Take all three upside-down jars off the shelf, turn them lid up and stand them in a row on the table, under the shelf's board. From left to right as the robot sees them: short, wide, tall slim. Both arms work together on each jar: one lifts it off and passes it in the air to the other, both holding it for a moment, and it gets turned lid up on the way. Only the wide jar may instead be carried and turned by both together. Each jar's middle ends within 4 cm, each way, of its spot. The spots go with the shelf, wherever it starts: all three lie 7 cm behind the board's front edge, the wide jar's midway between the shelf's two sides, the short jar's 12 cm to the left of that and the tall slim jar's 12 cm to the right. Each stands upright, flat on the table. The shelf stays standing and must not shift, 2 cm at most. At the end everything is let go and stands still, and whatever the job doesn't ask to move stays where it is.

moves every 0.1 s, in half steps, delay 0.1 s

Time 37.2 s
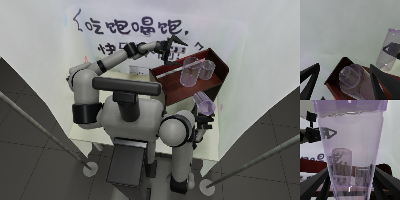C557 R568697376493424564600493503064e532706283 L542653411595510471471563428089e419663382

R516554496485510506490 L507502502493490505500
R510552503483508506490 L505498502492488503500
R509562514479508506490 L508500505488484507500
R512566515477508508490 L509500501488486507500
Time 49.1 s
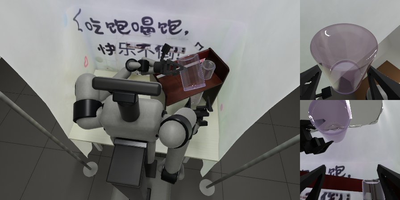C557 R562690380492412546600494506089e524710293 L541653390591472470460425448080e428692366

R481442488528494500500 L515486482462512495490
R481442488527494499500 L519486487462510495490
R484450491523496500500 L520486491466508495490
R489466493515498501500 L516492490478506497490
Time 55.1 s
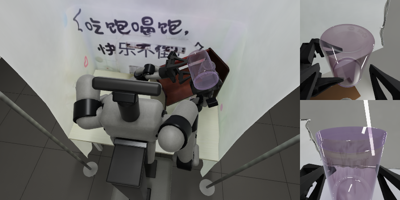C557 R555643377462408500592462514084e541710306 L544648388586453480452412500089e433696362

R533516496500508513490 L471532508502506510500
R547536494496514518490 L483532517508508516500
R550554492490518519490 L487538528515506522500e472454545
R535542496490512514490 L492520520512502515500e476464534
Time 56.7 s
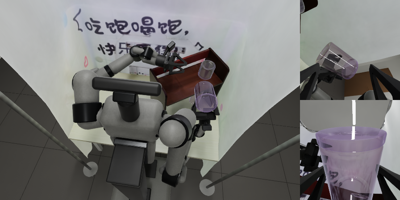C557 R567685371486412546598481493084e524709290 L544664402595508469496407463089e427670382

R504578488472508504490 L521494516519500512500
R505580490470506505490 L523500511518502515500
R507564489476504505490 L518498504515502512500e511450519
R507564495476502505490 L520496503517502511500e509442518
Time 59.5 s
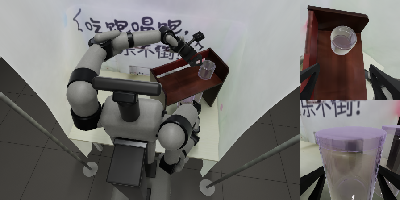C557 R559751412469497595595499530084e524712304 L562674424570571512536481409089e453623390

R496516506 L515506499510502503500e520480491
R496518499 L514508497508502504500e520478491
R495518498 L518504496507504502500
R495514498 L521502494506504500500
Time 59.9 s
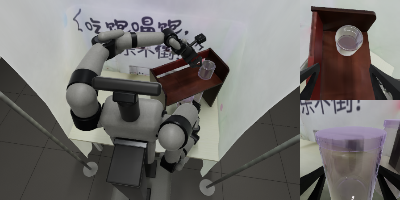C557 R559753413469499595595501531084e525712305 L563676426567572518537489408089e457621389

R496512499497500499490 L518508496507504502500
R496512499 L518510496507504502500
R497512499 L514504493e518484491
R497508499 L510502492e512484491
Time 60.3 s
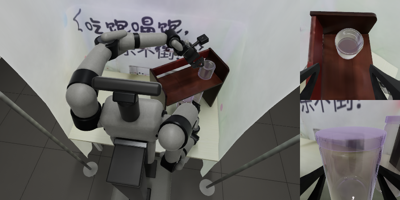C557 R559754413469500595595500531084e525712306 L566678427566572521536494407089e459620388

R497506499 L507496491
R497506499 L511496490
R497508499 L511496490
R497506499 L511496490
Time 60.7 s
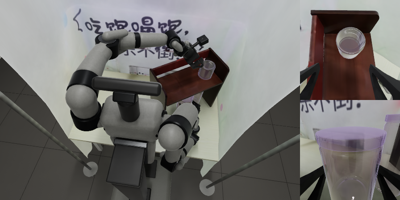C557 R559755413469500595595500531084e525712306 L565678427565573521536496407089e460619387

L508498493
L503498497
hold
hold
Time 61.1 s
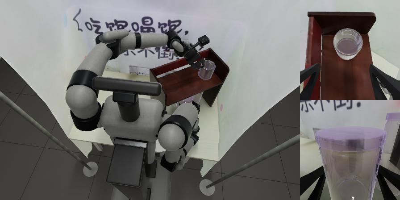C557 R558755413469500595595501531084e525712306 L566678426566572520535495406089e461619387

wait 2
R500504500
R500508500
R500510500
R499508503
R499506503
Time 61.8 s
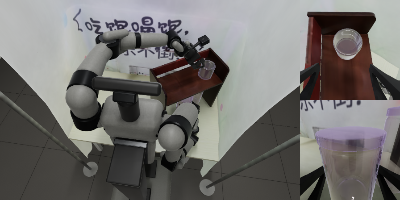C557 R558757413469500595595501531083e525712307 L566678426566572520535495406089e461619387

R500510500
R499514498
R499516496
R500500500500500500490
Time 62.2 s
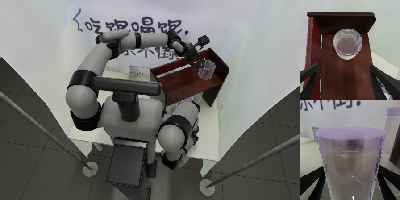C557 R559757414469499595595499530083e526712308 L566678426566572520535495406089e461619387

R500500500
hold
hold
R499506496498500501514 L502500499
R499506496498500501507
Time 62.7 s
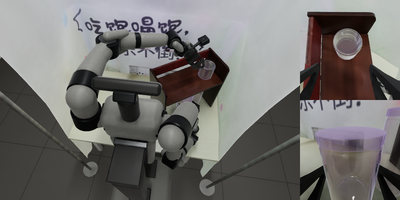C557 R559757414469499595595499530084e526712309 L566678426566572520535495406089e461619387

R500498489497498503506 L508504499503500501500
R506490481 L517510500506502500500
R511488466499498503500 L531526504508504499500
R515492458497498503500 L539544507511504500500e546516492
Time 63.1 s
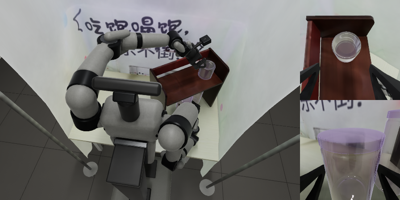C557 R558756412468499595595500532089e526712306 L570678427567571522534496406089e463619387

R519498453 L541558506505504502500e555524488
R516500458 L541548502
R512502470 L535534502
R511496472502500499500 L527530499
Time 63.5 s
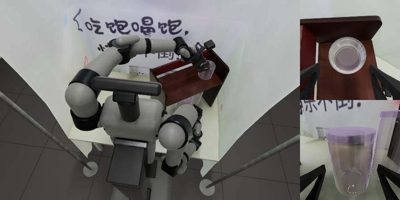C557 R561756404467501595595502533089e526712301 L577686429567570523533500406089e472623385

R512490470504502501500 L522526501
R512492470 L518524502500500500500
R510494475504502501500 L515522501
R508492482 L512520498
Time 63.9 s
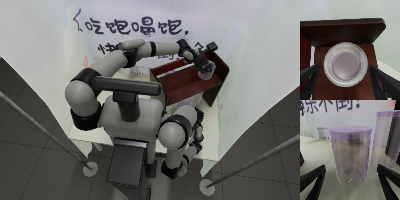C557 R562756399468499595595502532089e525711298 L581690431568570523533499406089e478626384

R509492484504500499500 L510518498
R506494481504500499500 L508516499
R508494480504502501500e488500502 L507516502501500502500
R508496480504502501500e486500503 L509516501
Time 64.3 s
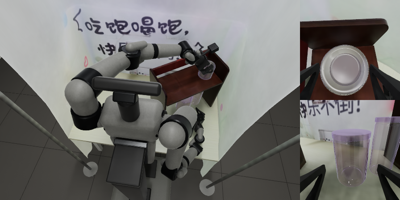C557 R563754397467497594595500533089e525711297 L583692431568570523533499406089e480628382

R506496487 L506514498
R504498492 L503510497
R504498494 L501506497
R505498496 L499506498503500501471
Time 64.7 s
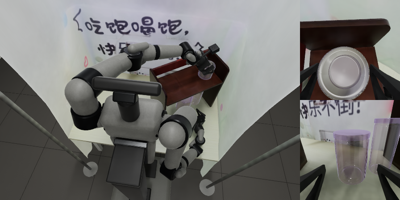C557 R564754395468495594595500532089e524711297 L584694431568570523533499406089e482629382

R505498496 L499506498503500501471
R504498494 L496508501501498502484
R503498497 L496508501501498504488
L497506499501500502488
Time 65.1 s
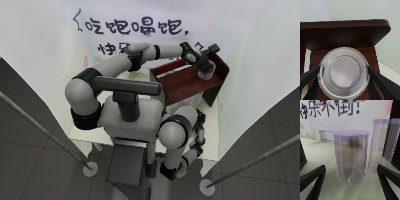C557 R564754395468495595595500532089e524711297 L585693431568569524534499406073e482629382

L497506499501500502488
L497506499
L496504501
L496504501
L496504501
L496506501
L496504499
L497504499
L494506502
R499480496511500502500 L492496503499502503490
R495458493523500504500 L491486503
R495444491532500505500 L491472499491504499490
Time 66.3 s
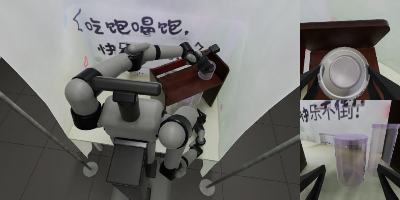C557 R565750394469489594595499531089e524711297 L584693431567570524533500406073e482628382

R494436489536498506500 L496456495485504495490
R494438489534500505500 L496452484473502491490
R497440492532502505500 L497458474465502487490
R497444492528500507500 L494468472463502486490
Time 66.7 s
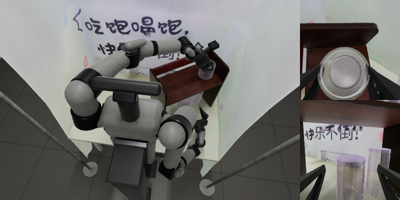C557 R565738390470466589595495530089e523711298 L583688428570571512530486406073e479626383

R498444494525500506500 L491472476463502486490
R500446494525502506500 L490474474463502486490
R498450494525502506500 L492472471463502486490
R499452496524502506500e513498489 L492472471462504484490
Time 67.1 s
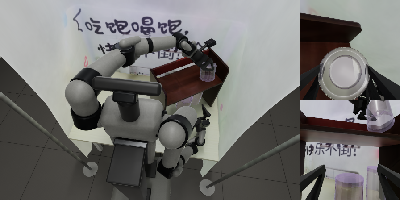C557 R565727388474449582596494527089e521711299 L581684421575565493526460412073e475626385

R499448496522502507500e518498485 L490472472460504485490
R502452495520502508500 L488474473461502487490
R505454492522504507500 L488470474462502484490e474528516
R501454496522502507500 L487470471462504484490e471530515
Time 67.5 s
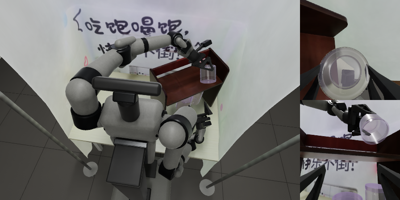C557 R566717387479435573597495524089e522711298 L579680415580554474520436426073e470629388

R499450498522502509500e507500495 L484474474462504484490
R501450497522504509500e512500493 L484474474462504484490
R503452497520502508500 L486468473462504484490
R507454495520502508500 L484468474462506484490
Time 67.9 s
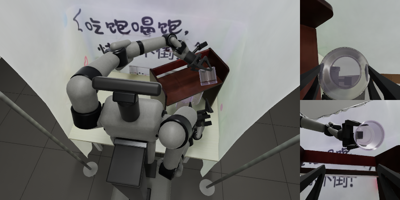C557 R567707385485423562598497521089e522711298 L576677408583538459511417445073e466635390

R502454499521502510500 L483468476462504484490
R502456499520502508500 L482470479462504484490
R502458499519502506500e509502507 L482472479465506485490
R501470502514500503500e518500502 L488476491477502489490
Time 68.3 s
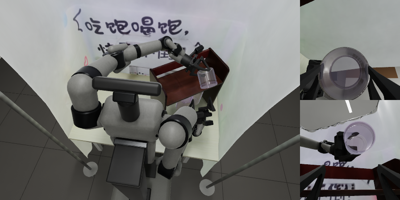C557 R568699384491415551598501518089e521711298 L572674402584518448501405469073e463640391

R498474505511498502500 L490476495481500490490
R499474504510500503500 L489476493479502489490
R498474505509500501500 L488478491479504489490
R499478504509500501500 L492478495484502491490
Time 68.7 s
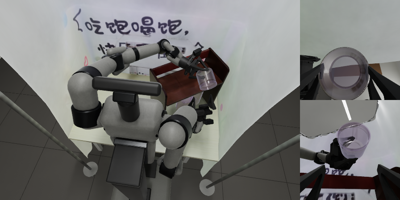C557 R568694384492411545598501518089e523711299 L570672398583506444495402483073e461644391

R501480504509500501500e516500503 L493478498484500491490
R499480504507500502500e520500501 L491482499485500493490e490522502
R498482507506498500500 L490482495485502493490
R499482504507500502500 L491480499486502492490
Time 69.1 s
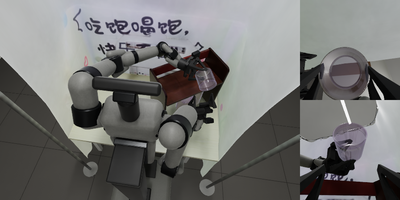C557 R569691384493409541598501517089e524712300 L568670397582496443491401494073e460647391

R498488505 L495484504493500494490
R497494503 L498484507
R499496503 L499486509
R499496504 L498486507
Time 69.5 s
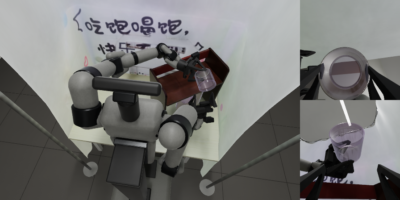C557 R569690384494408539598500517089e524712300 L567670396581493442490401498073e459649391

R499496503 L500486506
R499496503 L501486508
L500488506
L499494504
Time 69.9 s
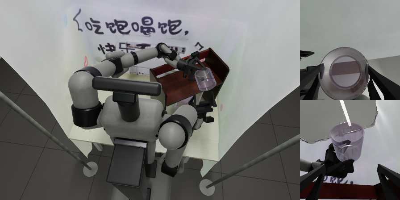C557 R568690384494408539598501518089e524712300 L567669396581492442489401498073e459649391

hold
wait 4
R495484504504500499500 L502498499
R490466508509502497500
R489450517512502491500
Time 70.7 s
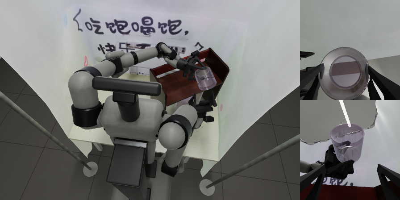C557 R568687385494407537599500517089e525712301 L567668396581491443488401498073e459649391

R493444522509502490500 L501502497
R495442521507500489500 L503502497
R495450517504500488500 L502502495
R496464512500500489500e525498504 L501504496
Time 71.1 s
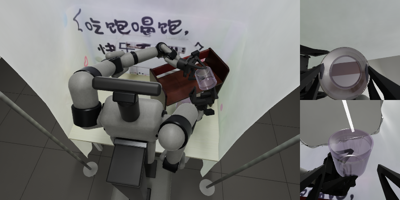C557 R567676388489405531598494516089e526712305 L567668397582491443488401498073e459649391

R497472510499500492500e523498500 L501502496
R495478508499500492500 L501504496
R494478507499500492500 L501504496
R498482505499500492500 L501504496
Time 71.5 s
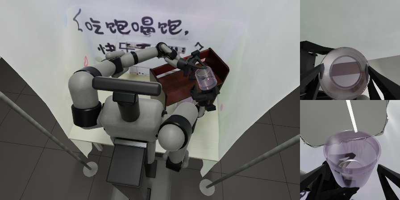C557 R566671390485406530598489516089e530712306 L568668396582491443488401498073e459649391

R499486504500500494500 L501504497
R498488505500500494500 Le499514498
R495488504500500494500 Le499514498
R495486504498500494500 L499496498
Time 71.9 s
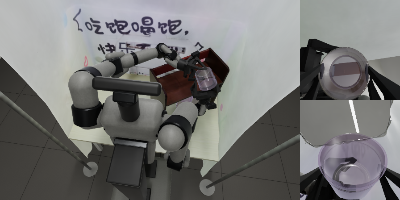C557 R566668391482406529598486515089e531712306 L568669396582491443488401499073e459650391

R498490505 L499496496
R499496503
R499502504
R499502503499498496471
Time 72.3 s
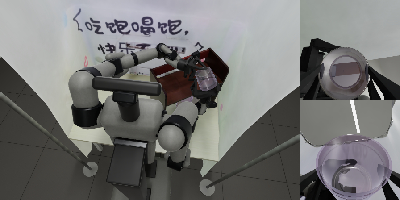C557 R565666391481406529598485515089e531712307 L568668396582491443488401499073e459650391

R499502503499498496471
R499502503497498497484
R499502503499498496488
R499504503499500498488
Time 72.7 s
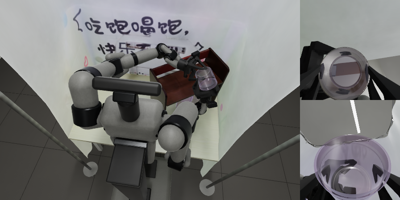C557 R566665391480406529598484515073e532712307 L568668396582491443488401499073e459651391

R498502501499500498488
hold
hold
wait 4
L500500500500500500518
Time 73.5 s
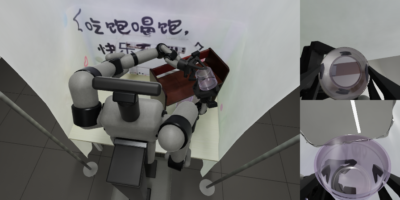C557 R566665391480406529597484515073e532712307 L568668396582491443488401499073e459651391

L500500500500500500518
L491498505498500501513
R505498496 L481500513
R505498496 L465502528499500504500
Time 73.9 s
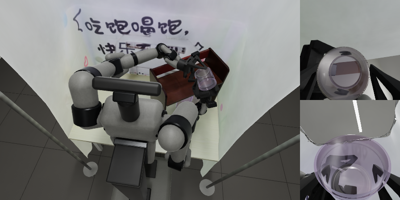C557 R565666392478407530597482516073e532712307 L567668396581491442489401499089e458650391

R502498495 L454500536498498505500
R502496493 L446500543498496507500
R502498493 L436504547498496507500
R504504477497502497490 L440504533498498507500
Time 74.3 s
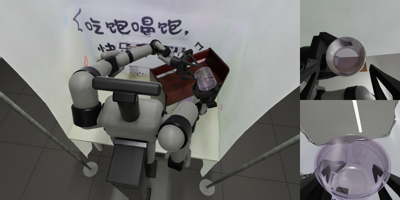C557 R565666391478407530597482516073e532712306 L557669401581495442493400500089e453649392

R507510461495504491490 L443510519496500508500
R503538461485506488490 L454508502498502505500
R493560469476506487490 L469498490499504503500
R494556477479506489490 L481492490
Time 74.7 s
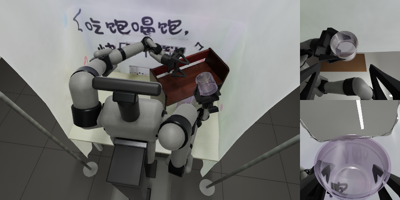C557 R566670385474411537596478515073e532711299 L547670404581498441498400501089e447647392

R492558484479504489490 L486492492500502500500
R490566489477504489490 L488494491501502497500
R491568486477506489490 L491492493
R493572486475506490490 L493492494501500497500e491480499
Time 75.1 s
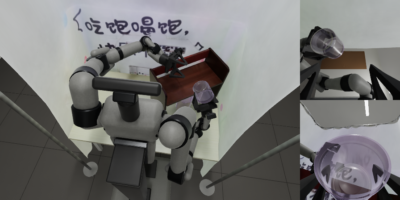C557 R564683383469420551595474517073e531709292 L544668401579498439498400500089e444646392

R491570486474504488490 L494496496e494478500
R493568486477504489490 L495492498503500497500
R492568484477502489490 L496492499
R492570484475502490490 L497494497501500496500
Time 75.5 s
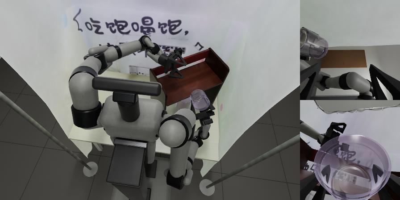C557 R562697381466432565594471519073e530708287 L543667399578498438497400500089e442643392

R495556487480502492490 L496496501
R495558487478500493490 L498496501e496488499
R493566488475498490490 L496494501501498497500e493484498
R496552489480500492490 L498496501
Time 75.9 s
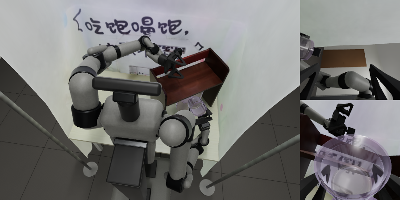C557 R561709379462445575592469524073e529707285 L542666398578497437495400500089e441643392

R491552493480498492490 L499496503502498495500
R489562498476494492490 L498498501
R493556498477496496490
R488552507476496494490 L497498503501498497500
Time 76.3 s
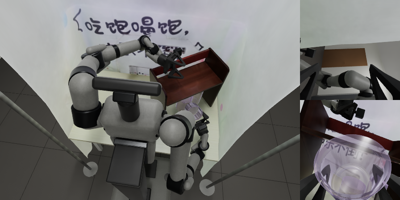C557 R559721378457460581589469532073e530706283 L541665397577497437494400498089e440642392

R478560515474492493490
R481552513479494495490 L499498503501498496500
R481548518480494497490 L499500503
R474550529477492496490 L499498503501496496500e493490498
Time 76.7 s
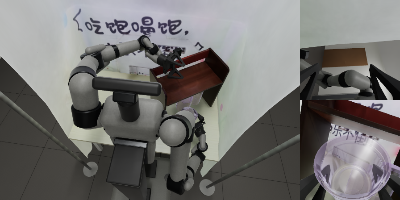C557 R554733380450477584586471543073e530706283 L541665397577496436493400498089e439642392

R475544526480492497490e483508519 L499498504502496495500e493488498
R474542527478492497490e479510518 L497498503
R467548531475490496490 L499498503
R471536530482492496490
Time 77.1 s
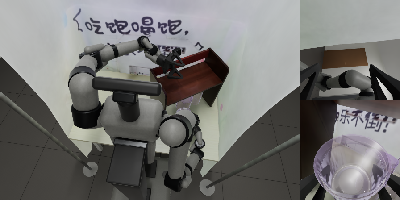C557 R548744385444494582581478554072e528707286 L541665397578495437491400497089e438641391

R467530533482492498490 L499500503503498497500
R458538537478490497490 L499500503
R465532532482492496490 L498498501501498496500
R467530533482494496490
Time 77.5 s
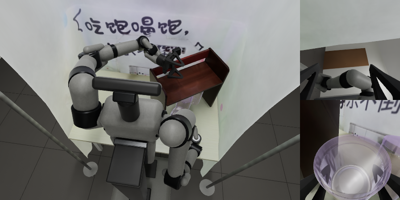C557 R541753390438509578577486563072e528708288 L540664397578495438490401495089e437641391

R464532536477492496490 L499498498
R464526535482492498490 L497500499501498497500
R475518530488496496490e490506521
R479518523489496498490e489506517 L497502499501498497500
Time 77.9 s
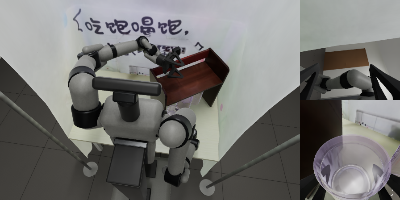C557 R534761396434522572573495569072e528709291 L540664397578494438488401495089e436641391

R480512520489498500490
R484508521493498498490
R485504518495498498490
R490502514
